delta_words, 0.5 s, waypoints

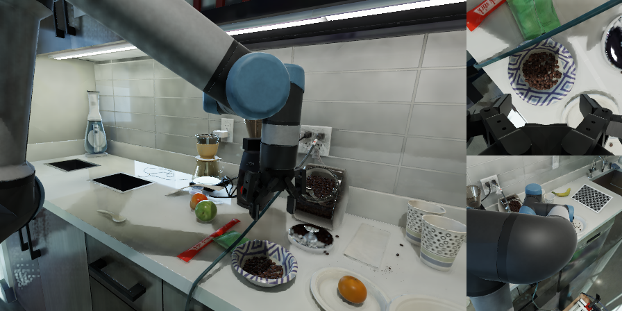R 97 224 459, 0 100 0, 92 0 39, 85. Camera 378, 1 21 98, 100 -4 0

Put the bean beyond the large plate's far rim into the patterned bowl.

R up 9 tipaway 0 open 1
